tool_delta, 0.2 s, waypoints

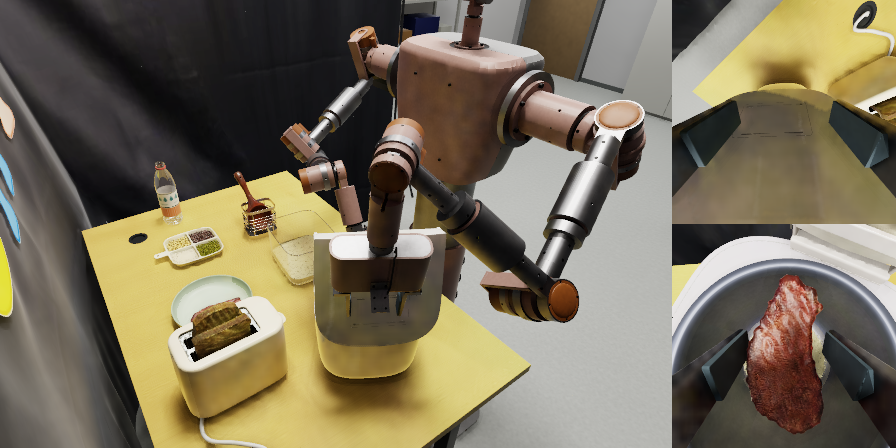R 79 682 697, 24 86 -44, -88 0 -48, 63. L 64 530 526, 0 98 21, -100 0 -3, 78. Camera 847, 0 56 83, 100 0 0

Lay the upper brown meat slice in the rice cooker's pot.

R481498533500500500493 L500500500
